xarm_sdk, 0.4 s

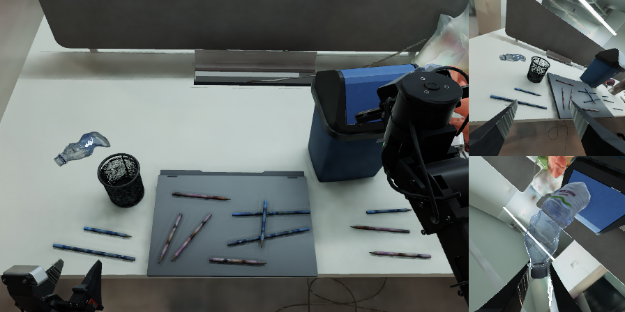R 452 -269 439, 92 -35 -17, 17 75 -64, 24. L 236 273 129, 96 -20 -18, -11 -91 40, 88. Camera -4 -2 856, 57 0 -82, 5 -100 3
right.set_servo_cartesian([452.2, -268.5, 439.4, -104.9, 48.8, -122.1])
right.set_gripper_position(237)
left.set_servo_cartesian([236.0, 272.9, 128.8, 114.0, -63.7, 56.7])
left.set_gripper_position(850)

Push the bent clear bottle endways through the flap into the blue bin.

right.set_servo_cartesian([478.4, -270.3, 397.6, -104.1, 48.8, -121.2])
right.set_gripper_position(0)
